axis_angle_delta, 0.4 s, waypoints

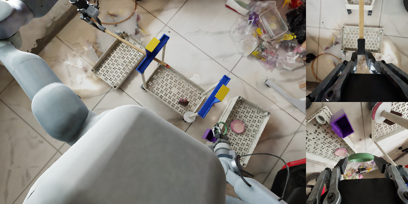R 287 -285 246, 62 4 -78, 29 91 28, 74. L 411 556 308, 0 -36 -93, -100 1 0, 20. Camera 91 18 1181, 14 8 -99, 52 -85 0

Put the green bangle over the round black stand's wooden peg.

right position: -12.6 -6.3 -7.8; rotation: -0.76 -0.23 0.61 16.7; gripper: 3.8
left rotation: -0.10 0.99 0.11 0.1; gripper: 1.3
